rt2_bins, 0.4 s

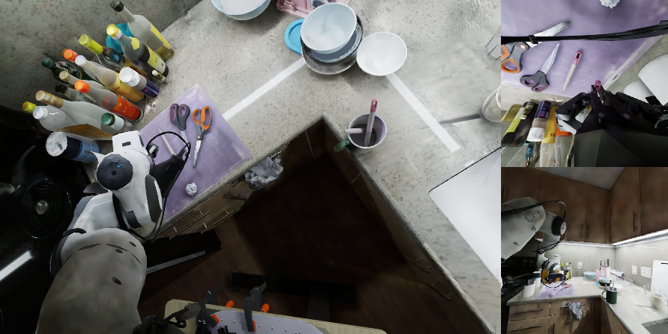R 581 342 68, 21 39 -90, -87 50 2, 12. Camera 450 -201 852, 14 26 -96, 3 -97 -26

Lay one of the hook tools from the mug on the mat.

0 128 129 114 128 128 127 255
